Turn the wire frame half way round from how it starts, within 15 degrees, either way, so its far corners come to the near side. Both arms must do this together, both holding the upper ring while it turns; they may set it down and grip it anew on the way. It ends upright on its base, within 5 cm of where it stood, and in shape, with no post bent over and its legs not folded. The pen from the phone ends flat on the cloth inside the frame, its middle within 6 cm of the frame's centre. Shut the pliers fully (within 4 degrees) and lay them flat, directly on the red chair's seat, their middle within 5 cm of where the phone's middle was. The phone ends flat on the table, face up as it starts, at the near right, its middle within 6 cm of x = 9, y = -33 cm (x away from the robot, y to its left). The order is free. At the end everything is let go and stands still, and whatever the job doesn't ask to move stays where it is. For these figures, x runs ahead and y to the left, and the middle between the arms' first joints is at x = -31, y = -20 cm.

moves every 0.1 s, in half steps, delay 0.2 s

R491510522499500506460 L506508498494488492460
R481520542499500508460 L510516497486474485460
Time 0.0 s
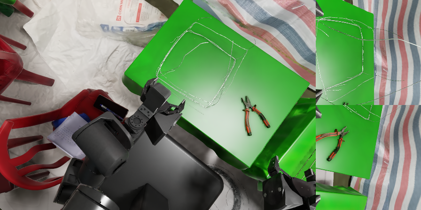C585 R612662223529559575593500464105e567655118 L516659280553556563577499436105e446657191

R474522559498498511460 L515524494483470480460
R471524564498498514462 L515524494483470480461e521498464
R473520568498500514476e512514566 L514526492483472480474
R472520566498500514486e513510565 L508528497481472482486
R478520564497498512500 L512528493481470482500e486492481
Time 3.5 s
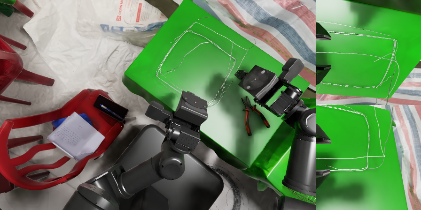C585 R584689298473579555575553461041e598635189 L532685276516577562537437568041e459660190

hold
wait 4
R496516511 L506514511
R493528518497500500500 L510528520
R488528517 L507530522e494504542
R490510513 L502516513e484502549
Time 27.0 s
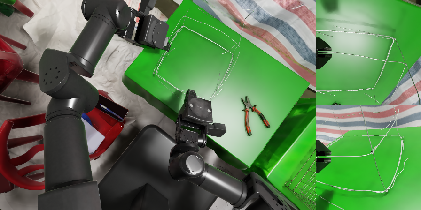C585 R535692283509557582472580447003e579647183 L514694329564576496570439465004e453615269

R492510503 L502516496
R492512503 L502518496
R493510500 L502514496
R493506500 L501508494
R493504500 L502504496
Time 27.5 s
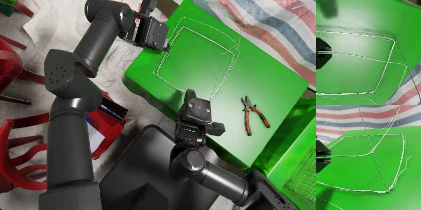C585 R535694284509556582472581448003e580646184 L514697329564576496571439465004e455616269

R492502499 L502504496
R492502499 L500504497
R492502499 L500504497
R492502499 L502502496
R494502499
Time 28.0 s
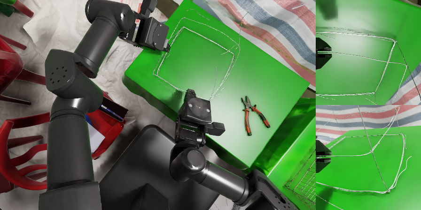C585 R535694284509556582472581448003e580646185 L514697329564577496571439465004e455616269

R494502499
R494502499
R494502499
R496500498500500500540 L500500500499500498537
R498500497500500500540 L500498500499500498537
R505482484501500504540 L475488506500496503527
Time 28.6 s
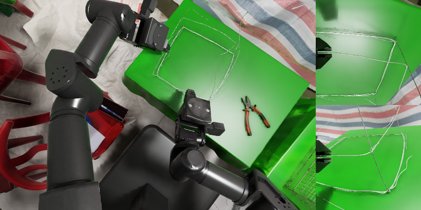C585 R534694283508557582472580447012e581646184 L514697328565576495570438465012e454616269

R510468470500502510540 L454476512501492504509
R519460461500502517540 L439476508499486506500
R525454459501502522540 L433484500498480507500
R529458461502504519534 L436488498498480507500
R531458462501504522521e537516443 L437494489499480508500
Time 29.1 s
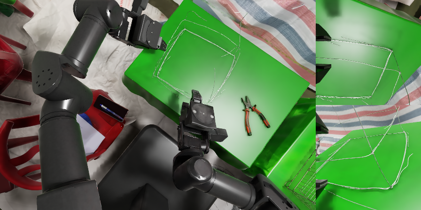C585 R536686275501557582463576447090e588647177 L501693329560580501577442474038e443616265

R533456458500502527509e539516429 L438500481500476510500
R535464464500504523500 L444504482499480508500
R537466463500502523500 L445508473500480510500
R539462459502498526500 L446510468504476512500
R543468463504500522500 L451514464503482510500
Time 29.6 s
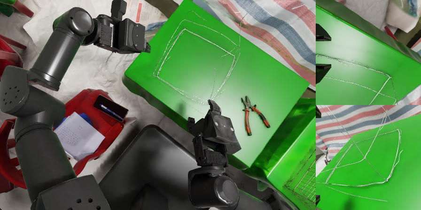C585 R541677267490557582449568447105e597649164 L488692326553584511585448489038e427615256

R543474463506498521500 L456518458503482510500
R543474458508494521500 L452518456504478512500
R548480464508496517500e522490399 L457520455502482513500
R542488466510492513500e516486398 L463522450502484513500
R539494461514488512500 L458524447505480514500
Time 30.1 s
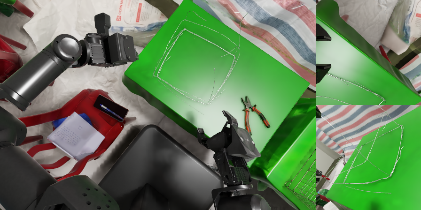C585 R550669257473547584439559447105e608646141 L474696316538589525591459507038e411603247

R540504463510490507500 L462524449504482512500
R536508468512488503500 L465530443502482513500
R529508468518486501500e508472434 L461534441505480514500
R528514471514490499500e497482445 L466528448504484512500
R523520470513490498500 L468532447502482513500e502494503
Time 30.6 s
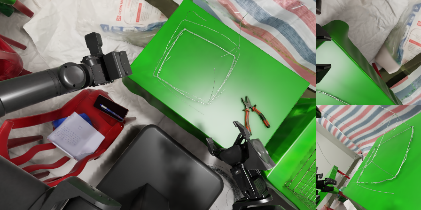C585 R555667249459533585442563448105e613640125 L465701306523591535593469521038e407590246

R517518470520486493500 L464534452506478515500
R515518476516490491500 L473528458506482511500
R510522477514490489500e499492486 L476534458506482511500
R504518475519488488500e499496488 L470540460508478514500
R508522481514492492500 L477536460504482509500
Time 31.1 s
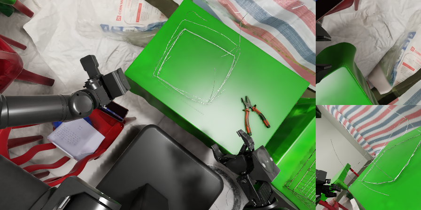C585 R557670242450522584451573452105e615635118 L457709295505591542591479536038e407594244

R504522482514492489500 L478538464506482511500
R500520480521490484500 L472542469509478516500
R501518484516492488500 L476540468504482512500
R502520486516494488500 L479540476507480512500
R498518484521492484500 L474546479511476514500
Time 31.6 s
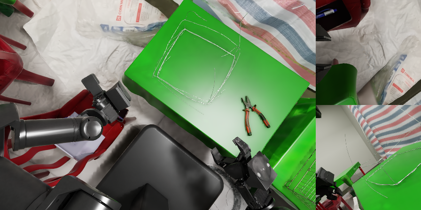C585 R557674237445513582462584461105e615635117 L451720283486589543585488551038e405612233

R498518487513494488500 L481544472506482511500
R497516490515494486500 L478544477507482512500
R493516488522492483500 L476548481509478516500
R496518491516494488500 L481546474505482514500
R496518491513494488500 L480544480507482512500
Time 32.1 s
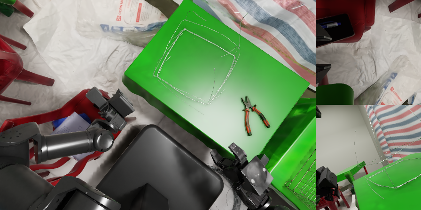C585 R555678233440506580476594475105e614636118 L446731277467583544574494567038e411629223

R494514492518494487500 L479544486508480514500
R495514494516494488500 L482544479505482514500
R498510497508498491500 L488524494506492508500
R502506499507498492500 L489518498506494508500e524524479
R499506498510498493500 L490520497506492508500
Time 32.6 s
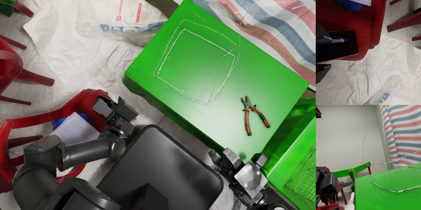C585 R553682231437503578486598484105e613637119 L442741270452578541564499577038e420642216

R499506498510498493500 L491524492505490506500
R499506498506498495500 L488516497505492506500
R502504499506498495500 L493512500504496505500
R500504500506498495500 L494510499502496503500
R501502502505498496500 L494510499504496505500
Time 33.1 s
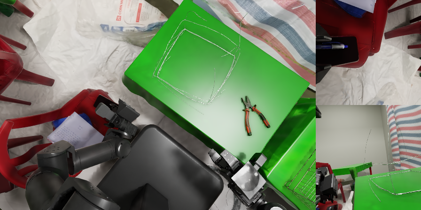C585 R552684230435501576491599491105e613638120 L440746268446574539559500581038e427648212

R501502502505500496500 L494510502504496505500
R500502500505500496500 L494510499504496505500
R500502500 L497506502
L498502504
L498498507
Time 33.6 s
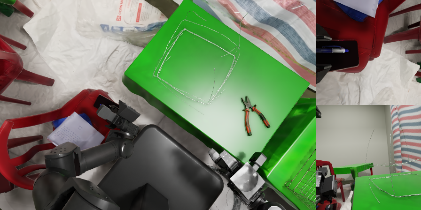C585 R552684229434500575493600494105e613638120 L439748267442572538555501583038e430650211

L498498507
L499498506
L499498506
L499498506
L501500504
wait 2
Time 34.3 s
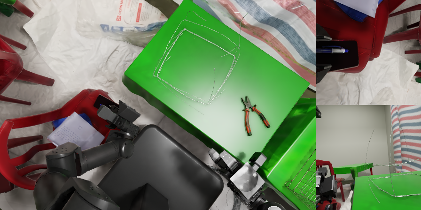C585 R552684230434500575493600494105e613639120 L439748267442572538555500583038e431650211

hold
R500500500502498499500e501500502
R496496501505496496500e500502503
R491492502508496494500e497504502
R487488502511494492500e495506504
R482486503514490489500e494508505
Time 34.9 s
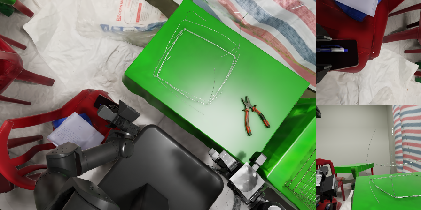C585 R551684229433500574496600497105e612639121 L439748268442572539556500583038e431650211

R478484504518488487500e490510507
R479486506520488483500e489512508
R479488506522486479500e489512508
R479490506523484478500e487514510
R480494507525484476500e486516511
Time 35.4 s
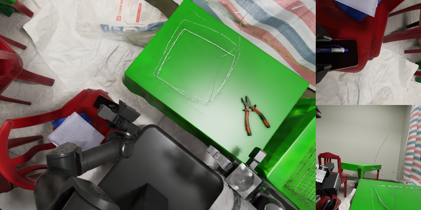C585 R546682230425500566511599513105e610641123 L439748268442572539556500583038e431650211

R484498509524486472500e484516512
R491504512525486469500e484514512
R496508515523486468500e482516513
R503516518522488466500e481516514
R511518522521490464500e480516513
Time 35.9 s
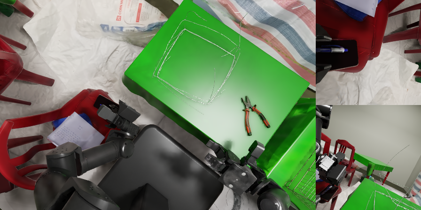C585 R543684232417509555533587536105e606645125 L439748268442572539556500583038e431650211

R521524524519492461500e480516513
R532526529517494460500e480516513
R541528532516496461500e480514513
R549528533513500460500e478514514
R558530534510502460500e478514514
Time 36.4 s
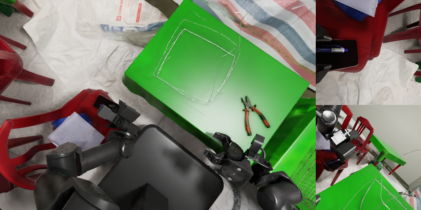C585 R551693238421532552560560553105e601650129 L439748268442572539556500583038e431650211

R568526534506504461500e479514516
R575524534504508462500e481512514
R581518532505510464500e480512513
R582514526502510466500e480510513
R584512522501512467500e481510512
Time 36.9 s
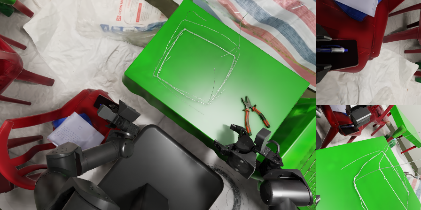C585 R568700246438553557578534553105e596652132 L439748268442572539556500583038e431650211

R584508519500512470500e482508513
R581504515498514474500e483508510
R577502510496514475500e484508509
R571498505498512477500e486506508
R562496503498512481500e488506507
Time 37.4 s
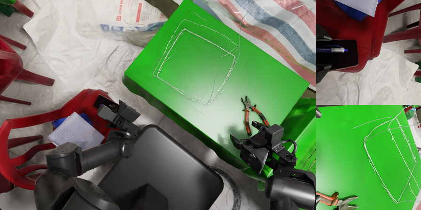C585 R589703250461569561589512543105e592655135 L439748268442572539556500583038e431650211

R553496501499512486500e489504506
R542498499497510490500e491504504
R530498497497506492500e495502504
R517498500e497502502
R508498501e498500501
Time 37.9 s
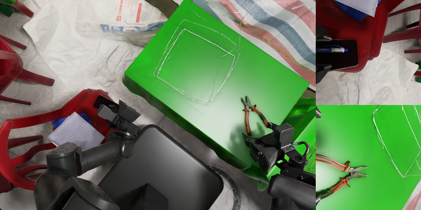C585 R602703250476574562594501535105e589656137 L439748268442572539556500583038e431651211

hold
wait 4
R510516517 L496516498499498498500
R519530536502498499500 L492532496499496498500
R515522526 L492522496
R511522522 L492520499
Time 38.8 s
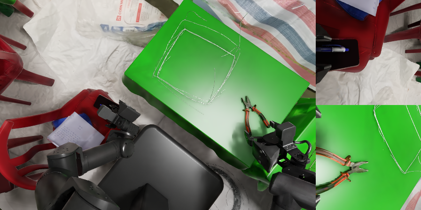C585 R604706253476574563594500535105e590656139 L439751267442572538555500584038e432651210

R509526526 L493524500500496500500
R509528526e522492526 L495524496
R505514516e524490512 L496512501
R505514506 L496510501
R502518506499498498500 L497514500
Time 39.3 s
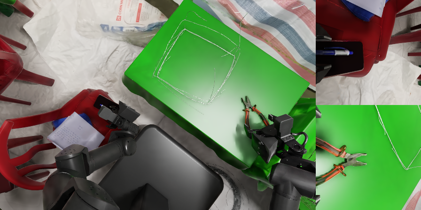C585 R607711259476574563593500536105e592655145 L438756267441572537553500585038e437654210

R499520506 L499514498
R499516508 L497510500
R499514508 L496510501
R499514506 L497510500
R499512506e512494503 L497510500
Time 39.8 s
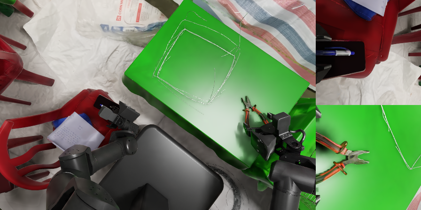C585 R607715260476574563593500536105e593654147 L438759267441572537553500585038e440655209

R499510506e514494502 L497508500
R503506500 L497504500
hold
hold
hold
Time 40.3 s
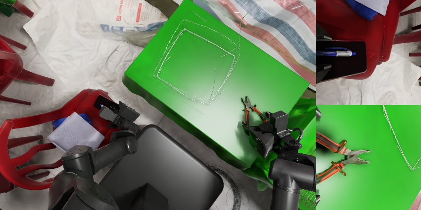C585 R606717261476574563593500536105e595654148 L437760267441572537553500585038e441656209

R502498499499498498460 L500502500500498500461
R502494499499498498460 L500502500498498501461
R500488500500498500460 L500500500500500500473
R502492499500500500460 L500500500501500502492
R502496496499500498460 L499500498501500502492
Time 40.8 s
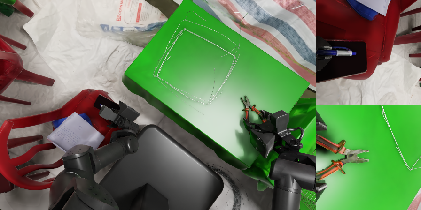C585 R606715262475574563593499538066e595653148 L437761267441572536553500585008e442656210

R502498496499500498460 L500500500500500500492
R501500494499500498460
R502500496500500500460
R500500497500500500460e512496496
Re510496497
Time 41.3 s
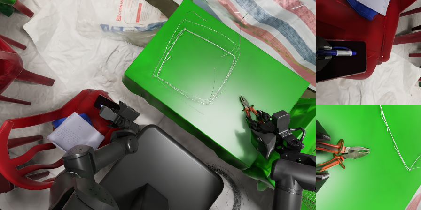C585 R607714261475574562593499538051e596653148 L437760267441572537553500585008e441656210

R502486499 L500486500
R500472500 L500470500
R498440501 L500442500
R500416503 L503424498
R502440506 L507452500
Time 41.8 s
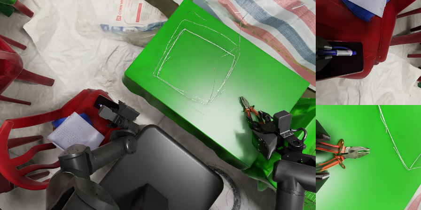C585 R606707260475575561593500537047e598652147 L436752267440571536552501585008e436653210

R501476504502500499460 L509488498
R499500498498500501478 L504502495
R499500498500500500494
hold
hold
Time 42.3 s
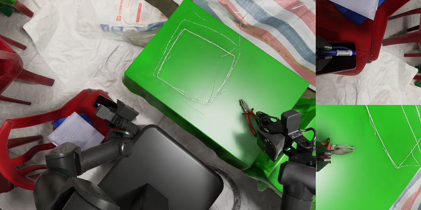C585 R607702261476574562593499537000e599652147 L437748267441572536552500585008e430650211

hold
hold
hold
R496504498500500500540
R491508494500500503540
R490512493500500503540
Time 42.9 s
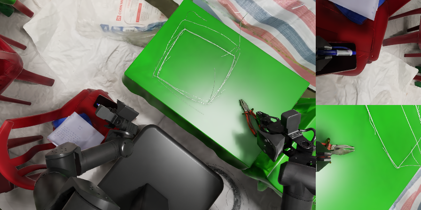C585 R607702261476574562593499537008e599652146 L437748267441572536553500585008e430650211

R490512493500500500540
R490512493500500500538
R487512492500500503526
R492520496500500503511
R497526500
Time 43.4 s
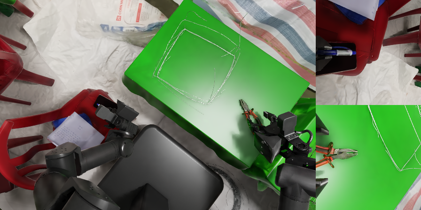C585 R604705259475574562593500537076e598652145 L437748267441572536553500585008e430650211

R500524500
R497520500
R497516500
R497518500
R497518500
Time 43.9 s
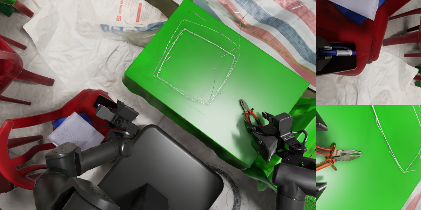C585 R604709259475574562593500537079e597653145 L437748267441572536553500585008e430650211

R497518500
R498516501
R498512501
R498504501
hold
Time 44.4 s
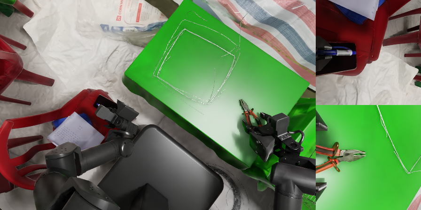C585 R604713258475574562593501537079e596653145 L437748267441572536553500585008e430650211

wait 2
R501502502
R502506503
R504508502
R504506502
R503506500
R501506502
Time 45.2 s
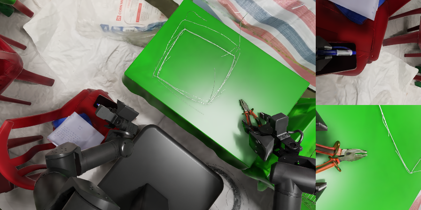C585 R605714259475574562593501537079e596653145 L437748267441572536553500585008e430650211

R500508500
R498508501
R498508501
R500508500
R499510498
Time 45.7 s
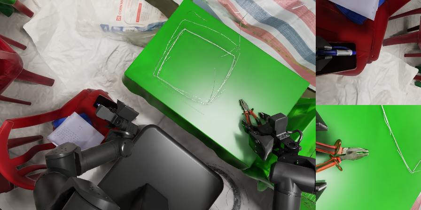C585 R605715259475574562593500537079e596653146 L437748267441572536553500585008e430650211

R500500500
R500500500500500500500
hold
hold
R500496497
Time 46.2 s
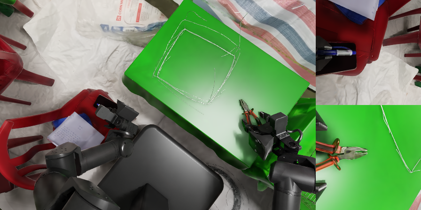C585 R605715260475574563593500538079e596653146 L437748267441572536553500585008e430650211

R500490497
R500490500
R503496500
hold
hold
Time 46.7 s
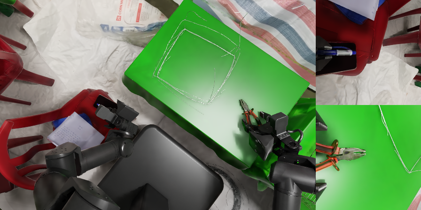C585 R605714260475574563593500537079e596653146 L437748267441572536553500585008e430650211

R502500499500500500460
R502500499500500500460
R502500499500500500460
R500500497500500500460
R499502498500500500460
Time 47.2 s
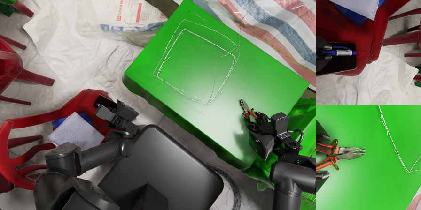C585 R605714260475573563593500537048e596653146 L437748267441572536553500585008e430650211

R499502498500500500460
R499502498500500500460
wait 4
R500492500
R500484500
R501468502
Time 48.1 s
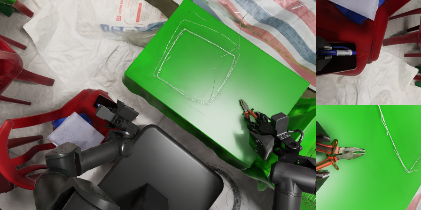C585 R605714259475574563593500537048e596653145 L437748267441572536553500585008e430650211

R501452504
R502436509
R502432509
R502452509
R503474510
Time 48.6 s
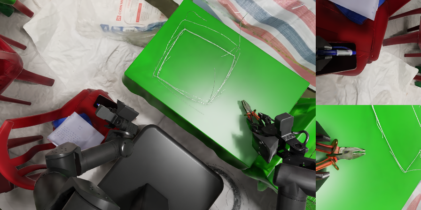C585 R604704258475574562593501537048e597653144 L437748267441572536553500585008e430650211

R503490508
R502490506
R502490506
R500490507
R502492506
R501494504
R500496503
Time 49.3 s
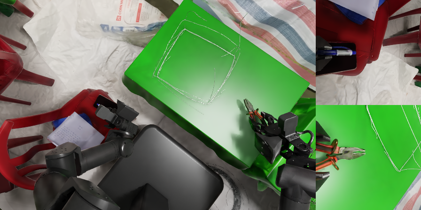C585 R605702259475574563593500537048e598652144 L437748267441572536553500585008e430650211

hold
hold
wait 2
R493500490499498498490 L520476500500508500492
R484500479499496498490 L539452499502518499492
R480502473499494498490 L547444500503524498492
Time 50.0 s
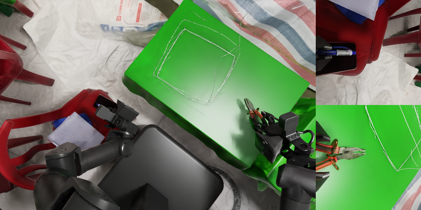C585 R604701259475574563593500538048e598652143 L439746267441572537554501584008e429649211

R479506468499494498490 L546446495500522497492
R479504468499494498490 L548446494500522497492
R479504468499494498490 L550444497500522497492
R486504478 L534464495499516498492e482488493
R485504476499496498490 L534462499502516499492e484488489
